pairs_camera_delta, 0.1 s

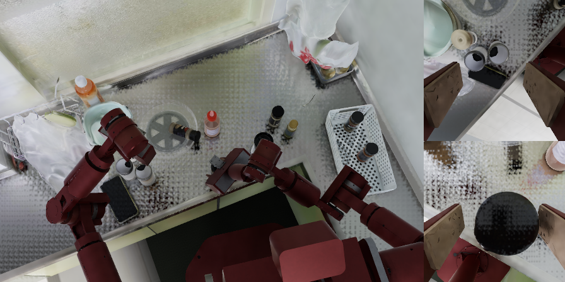R 16 88 1440, -33 0 94, 63 -74 23, 62. L -218 34 1288, 1 29 96, 84 51 -16, 53. Camera 1497, 0 -29 -96

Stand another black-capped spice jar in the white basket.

R: position x=-2 y=+0 z=+6 rotation rx=+0.0 ry=+0.1 rz=+0.0 grip=-40 | L: position x=+0 y=+0 z=+0 grip=-1
